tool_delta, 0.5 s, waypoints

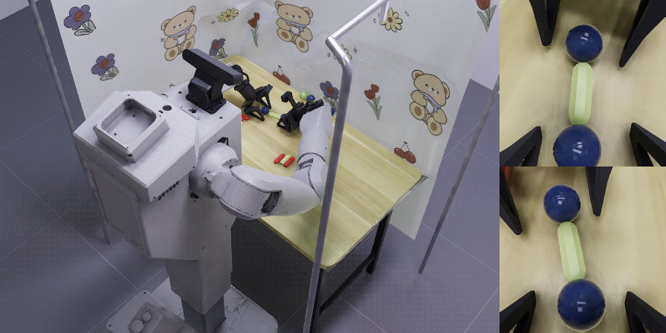R 143 1794 1737, -55 69 47, 65 0 76, 74. L 63 1792 1773, 62 73 -29, -41 -1 -91, 74. Base. Camera 1808, 0 77 64, 100 0 0

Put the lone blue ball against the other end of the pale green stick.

R506498498499500501501 L498498495501500499501 B500500500
